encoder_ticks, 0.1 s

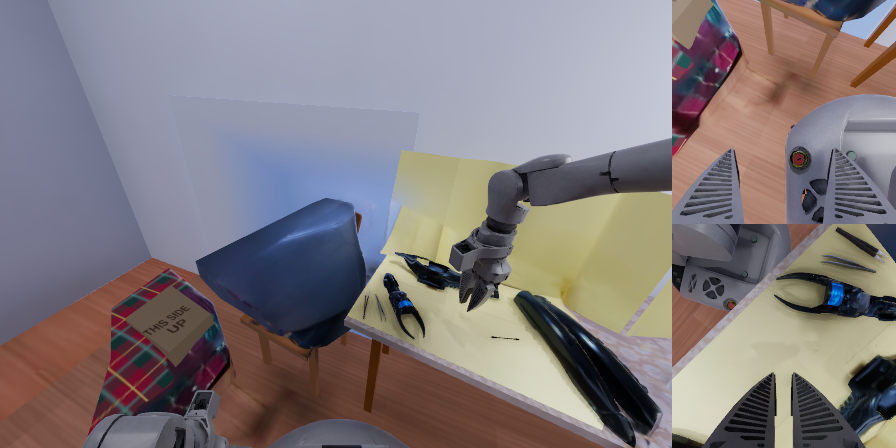R joints 42 -54 -137 -91 19 -10 59, 396 -333 95, 5 0 -100, 96 29 4, 20. L joints 98 6 -6 -124 -1 77 -7, 169 283 -166, 32 0 -95, 0 -100 0, 119. Base. Camera -118 24 627, 87 -1 -50, 0 -100 1
2527,1433,489,1018,2262,1939,2719,20,3161,2112,1982,640,2034,2929,1967,119,0,0,2048

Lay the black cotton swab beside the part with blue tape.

2546,1426,458,1021,2290,1933,2711,21,3161,2112,1982,640,2034,2929,1967,119,0,0,2048
